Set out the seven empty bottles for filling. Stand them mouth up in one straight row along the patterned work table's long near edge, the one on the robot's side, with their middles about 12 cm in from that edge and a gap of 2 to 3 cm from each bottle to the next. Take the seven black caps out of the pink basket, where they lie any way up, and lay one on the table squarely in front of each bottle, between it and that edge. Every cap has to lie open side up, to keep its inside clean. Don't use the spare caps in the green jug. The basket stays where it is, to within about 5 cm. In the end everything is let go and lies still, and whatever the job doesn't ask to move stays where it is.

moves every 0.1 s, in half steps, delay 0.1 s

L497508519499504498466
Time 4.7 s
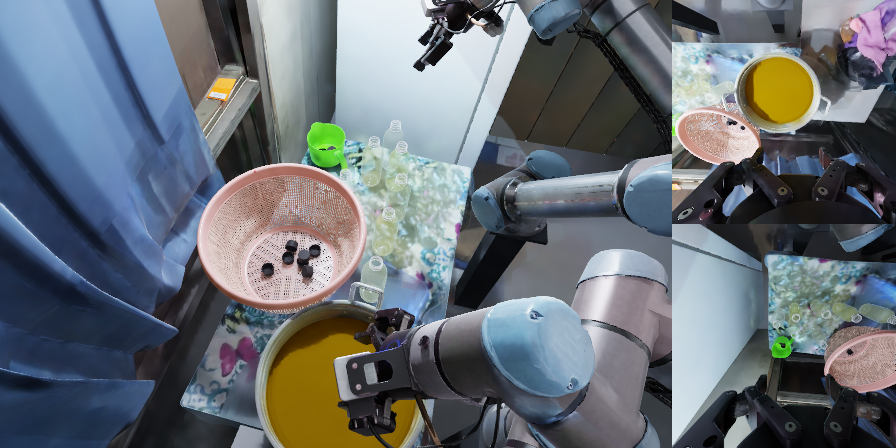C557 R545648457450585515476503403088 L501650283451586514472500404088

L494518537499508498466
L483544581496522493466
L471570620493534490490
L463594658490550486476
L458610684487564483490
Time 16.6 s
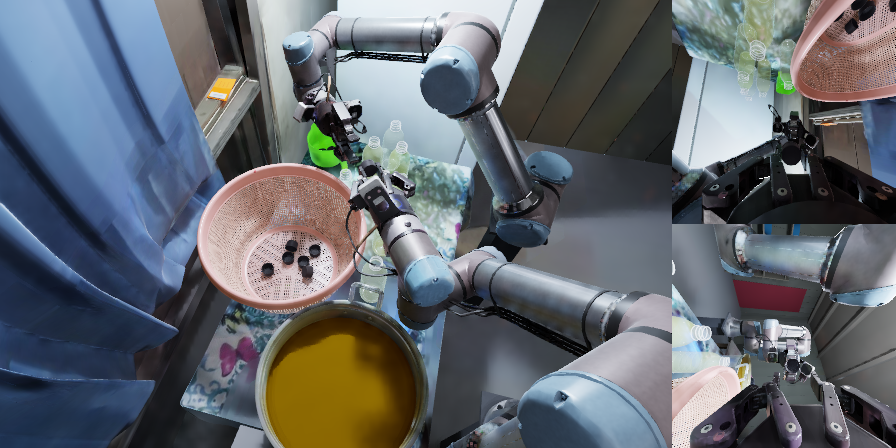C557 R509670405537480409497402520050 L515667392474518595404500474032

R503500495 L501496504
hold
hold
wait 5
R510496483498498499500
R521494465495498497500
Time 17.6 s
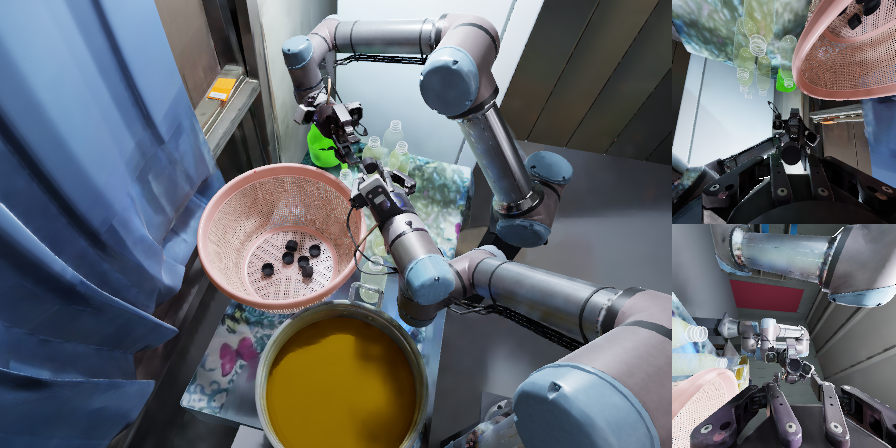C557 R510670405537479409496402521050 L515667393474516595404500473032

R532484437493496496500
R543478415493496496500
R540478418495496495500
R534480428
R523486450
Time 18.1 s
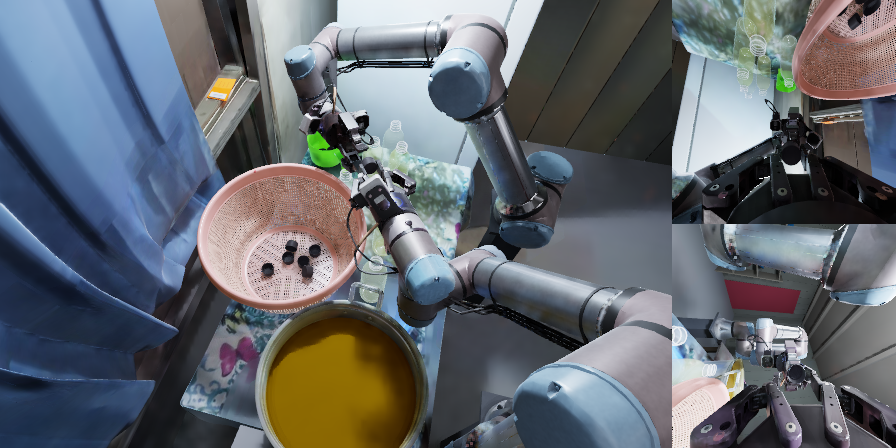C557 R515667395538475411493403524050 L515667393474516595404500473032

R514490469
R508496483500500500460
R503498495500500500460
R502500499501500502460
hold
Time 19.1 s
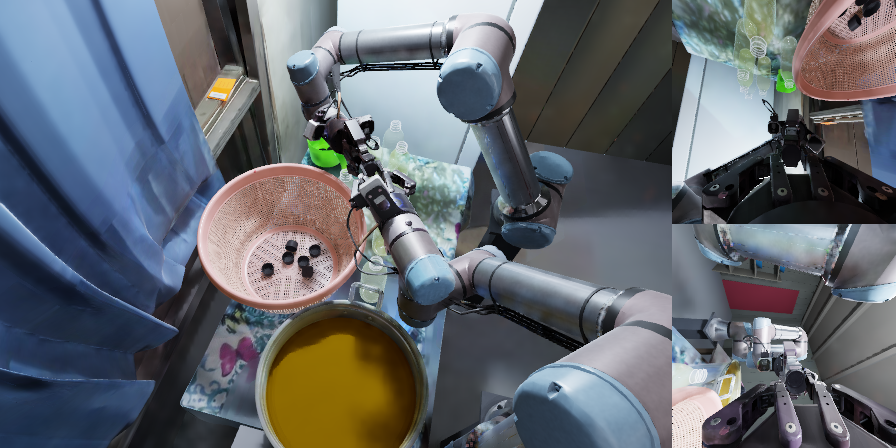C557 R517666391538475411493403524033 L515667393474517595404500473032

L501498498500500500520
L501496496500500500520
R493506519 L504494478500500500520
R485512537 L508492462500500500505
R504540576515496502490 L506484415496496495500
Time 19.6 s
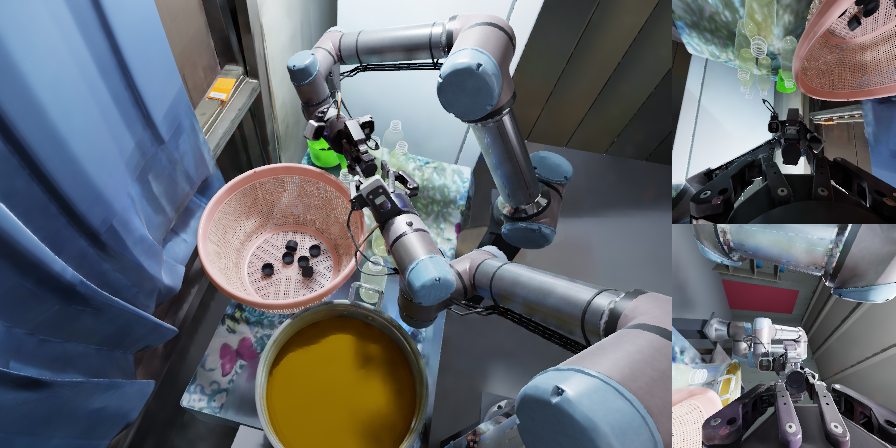C557 R516666391538475411492403524032 L515667392474517595404500473052

R524564608528492503490 L501474377495492489500
R570592624555488503490 L487468335487482477500
R609610632576484504490 L475462306481474468500
R641616627595484505490 L464464288474464458500
R660616621609486505490 L459468279468456453500
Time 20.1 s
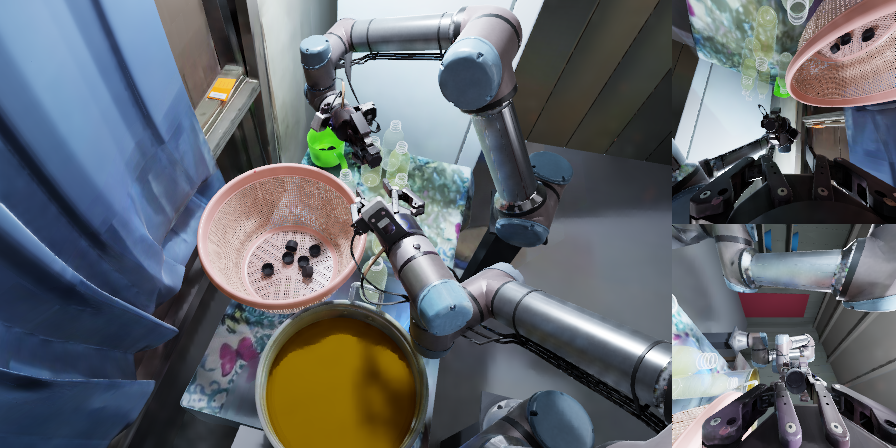C557 R525678408544496410494400501032 L513662370469525591406508466053

R668612617616492505490 L458476275463448450500
R671606614620496506490 L458478275459442449500
R669604615622504507490 L462480272453436449500
R667604615622510507490 L464480267449432450500
R663614617621518510490 L469476262445428453500
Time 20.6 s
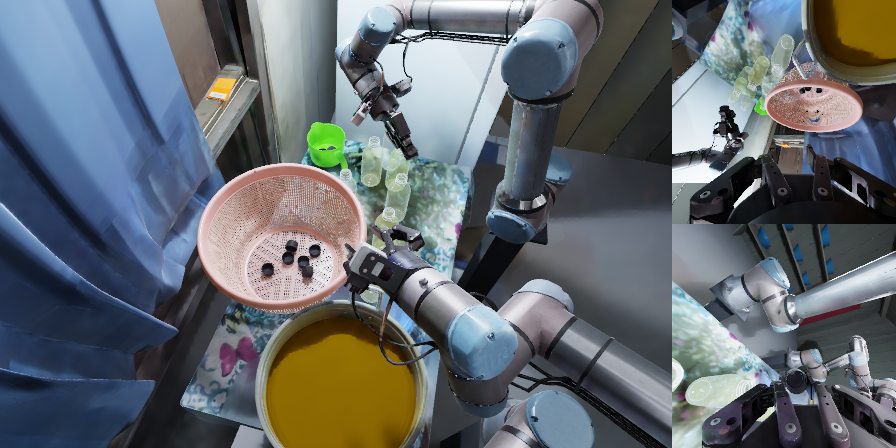C557 R551694425547549426498417444032 L506659337455553572424520438053

R660622620620526512490 L474470256442424456500
R654638621614534516490 L477464259443428460500
R651648624612540521490 L480460265445432466500
R644662622602544524490 L485460290453442474500
R639670619594548526490 L488462316461452480500
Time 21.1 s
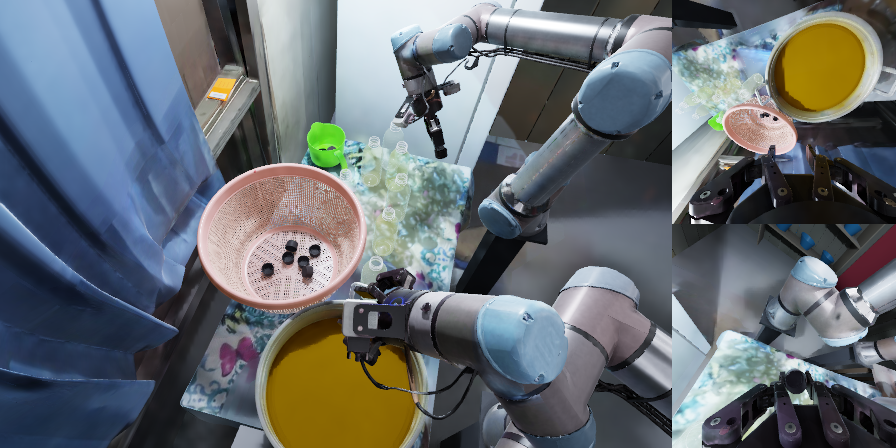C557 R574714443532587463491463407032 L502654302450579534457511410053

R623680607580546526490 L491472357471466485500
R609688594567544525490 L493478392478476489500
R579680569548532518490 L495486431486486494500
R557668547532522512490 L495492458493492496500
R534634526519514507490 L496494478495496497500
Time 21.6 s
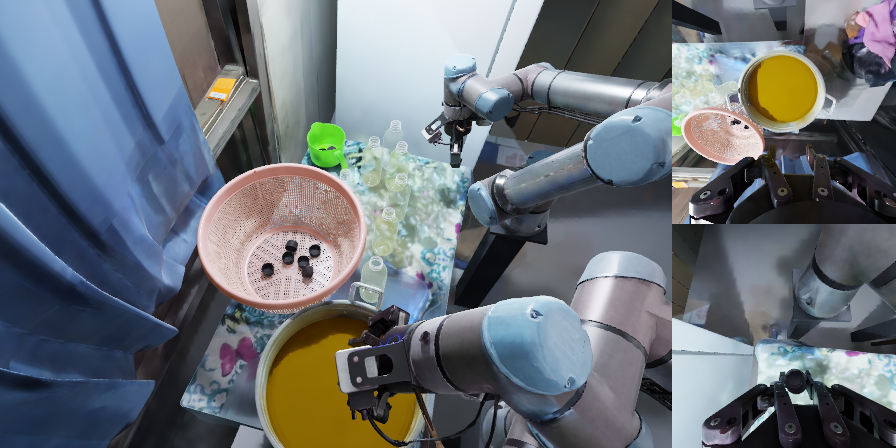C557 R590742457515599492473496404032 L501651284451586516471501404053

R520606511509508504490 L497496488
R512570505505504503490 L498498494
R506542500
R502522501
R500510500
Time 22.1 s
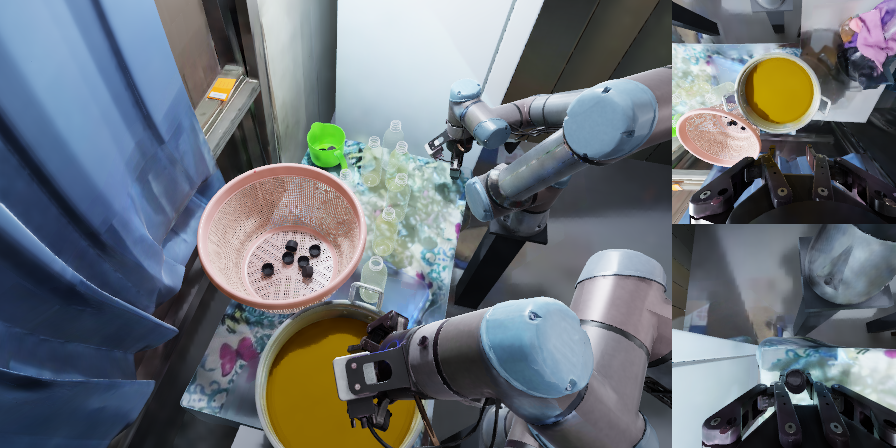C557 R593754459513599495470499405032 L501651283452586515472500404053

R500504500
hold
hold
hold
R501500502500500500518
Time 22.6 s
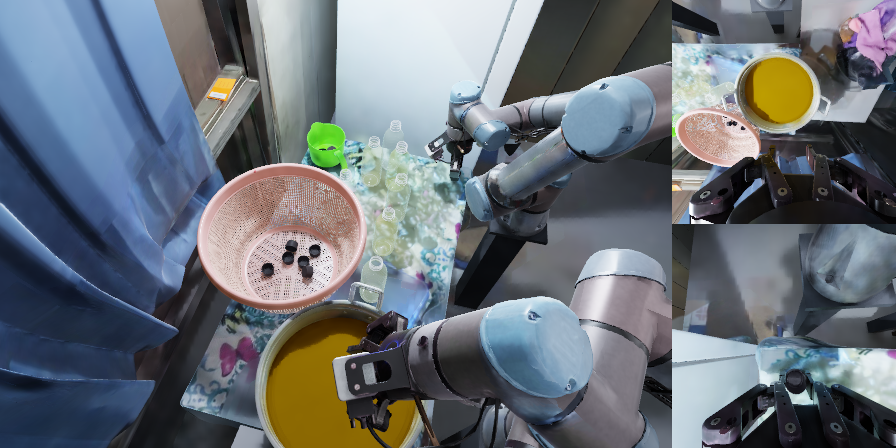C557 R593755458513599495470500405032 L501650282452586514472500404053

R501500502500500500518
R499478502500500500522
R497456503500500500522
R487404499500496500518
R478360494500492500500
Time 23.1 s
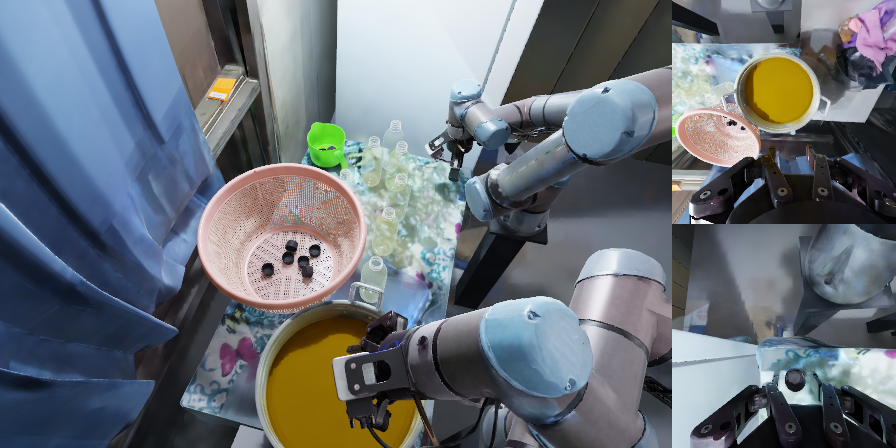C557 R593752459513599495470499405053 L501650282452586514472500404053

R448330471499484502500
R423314447499478502500
R390322418499472504500
R365334396497466505500
R346350381497462505500
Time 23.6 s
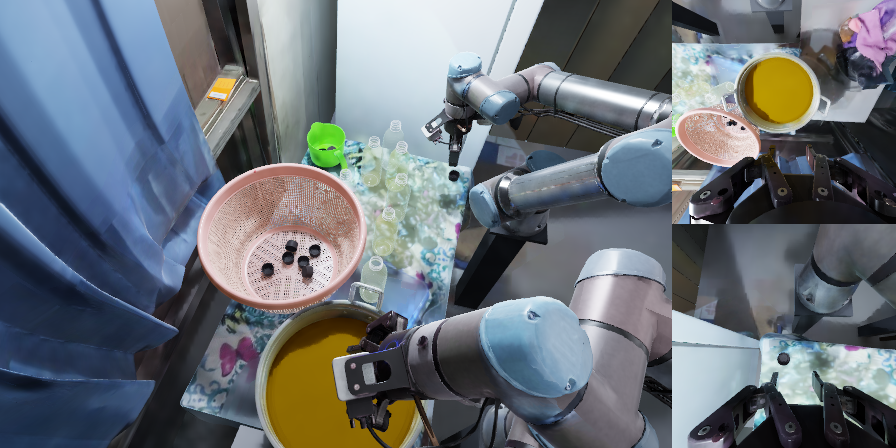C557 R582727453512599496480499402054 L501650282452586514472500404053

R332364374497460505500
R322374373497456505500
R315380373499454504500
R307386379499450504500
R301392383499448504500
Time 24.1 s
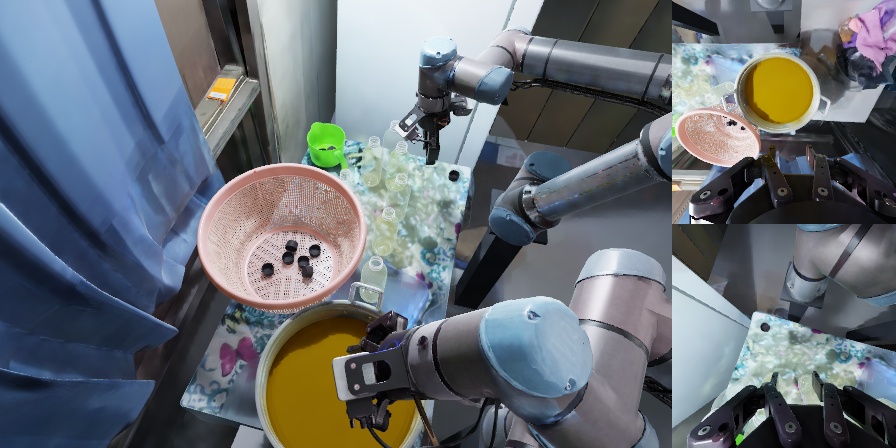C557 R556707435510599498503497400054 L501650282452586514472500404053

R294400387499446502500
R289408391501446502500
R284426388500446500500
R282442386502446499500
R283474378502446499500
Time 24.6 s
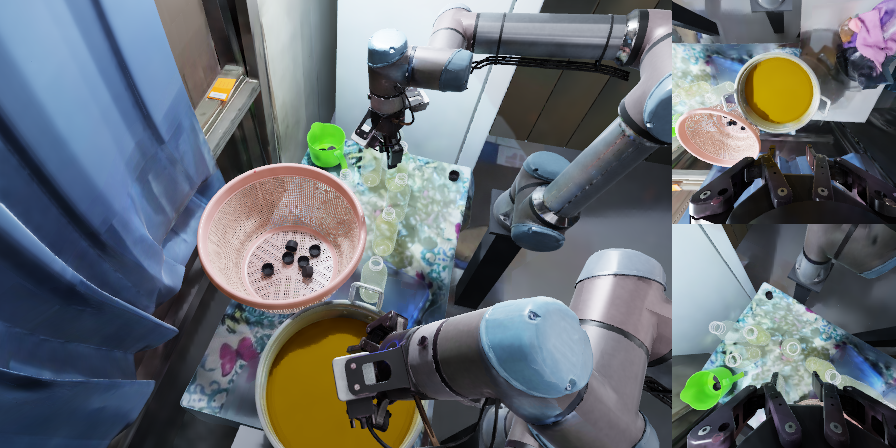C557 R524693419509600500530497405054 L501650282452586514472500404053

R287502370502446499500
R298540363502446499500
R309572358503448497500
R332614366503452497500
R352648377503454497500
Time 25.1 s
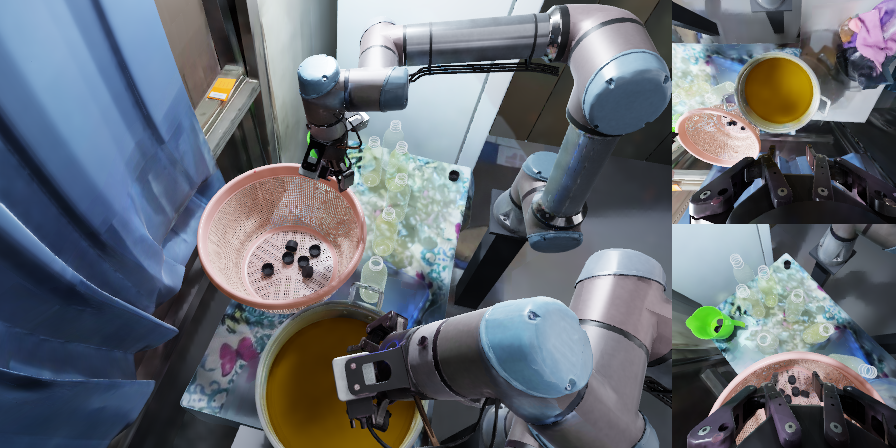C557 R494697399510599504555498417054 L501650282452586514472500404053

R394682409503460497500
R428704437504464499500
R463698465502474499500
R487688485502482499500
R501652496502490499500
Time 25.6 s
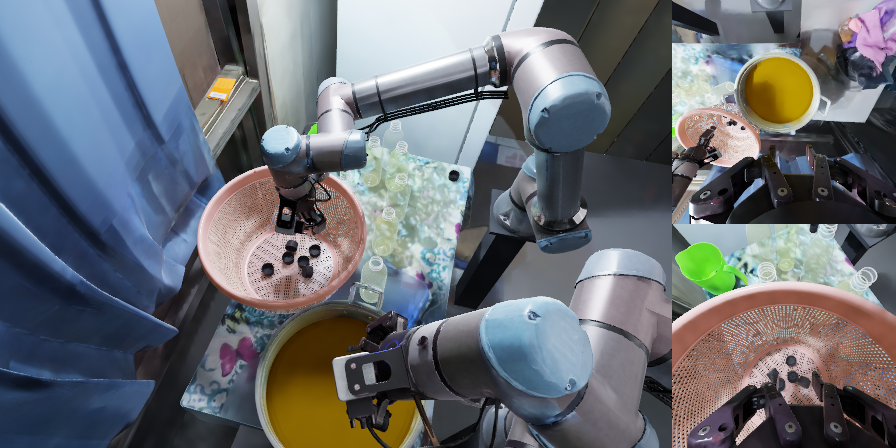C557 R481721388509599507569499428054 L501650282452586514472500404053

R506618500
R505578503
R505548503
R502526501
R501514502
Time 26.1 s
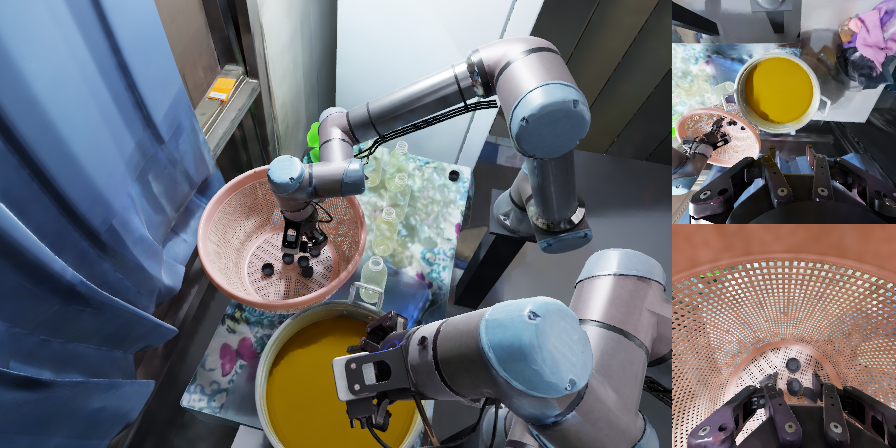C557 R481738388509599508571499430054 L501650282452586514472500404053

R500508500
R500504500
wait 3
R507520504
R515538508
R518568512
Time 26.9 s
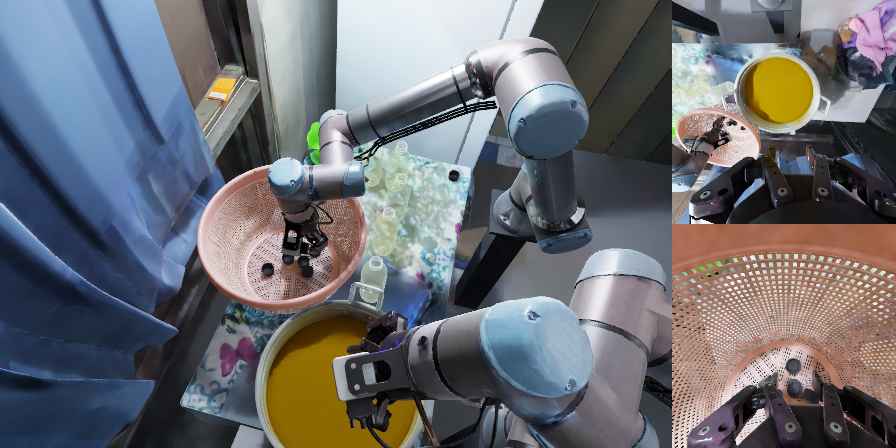C557 R482740388509599508571499430054 L501650282452586514472500404053

R518592514
R514590513
R511580509
R506554507
R504534505
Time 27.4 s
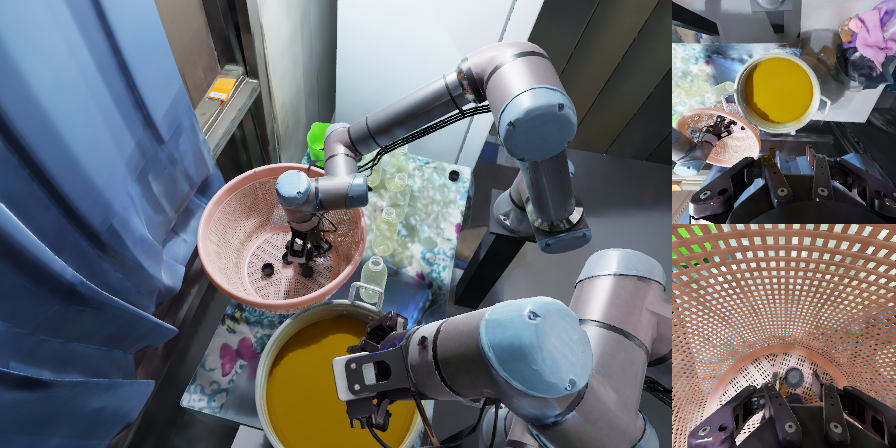C557 R484752390509599508571499430054 L501650282452586514472500404053

R501516504501500502460
R501506502501500502460
R501502502501500502460
hold
R500498500500500500460
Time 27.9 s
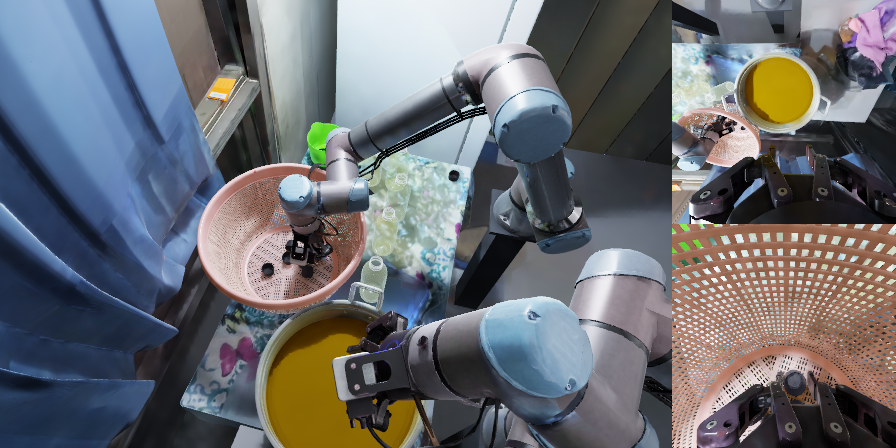C557 R484754390509599508571499430032 L501650282452586514472500404053

R500498500500500500468
R500498500500500500468
R498476499500500500468
R498452499
R493398496500502500490
R490348493499506498490
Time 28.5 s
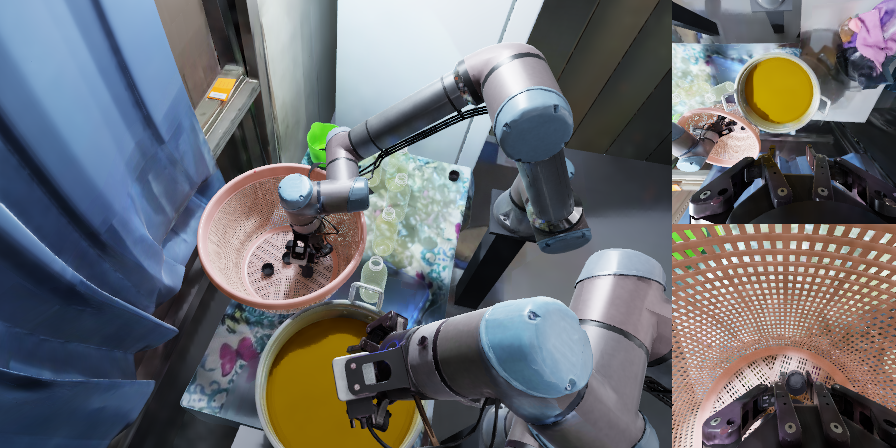C557 R484751390509599508571499430032 L501650282452586514472500404053

R489304491499514496490
R491272490498524492490
R503254495497532490490
R515244502497540488490
R555258526497548488490
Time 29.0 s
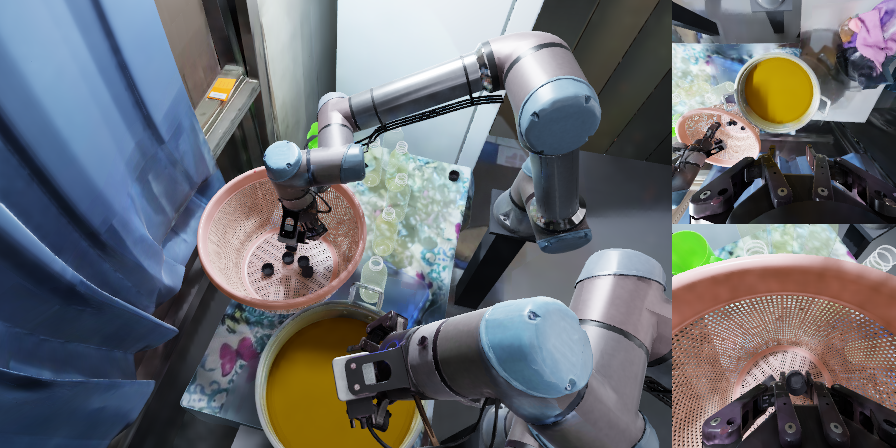C557 R483724389513599507565497424032 L501650282452586514472500404053

R590274548499554488490
R635320577499558490490
R668360597500562492490
R695408610500564494490
R713444615501568496490
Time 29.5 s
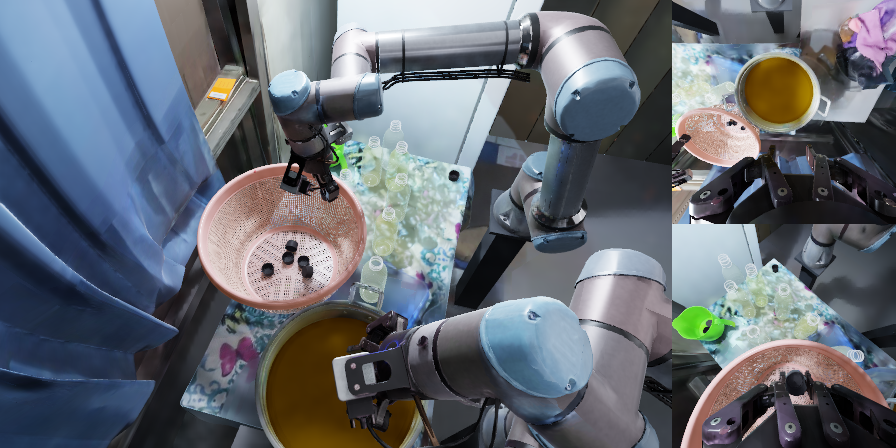C557 R500692399520598501539493408032 L501650282452586514472500404053

R724478612503568497490
R731504606504570501490
R732538595507568502490
R729564586507568504490
R719598580508564506490
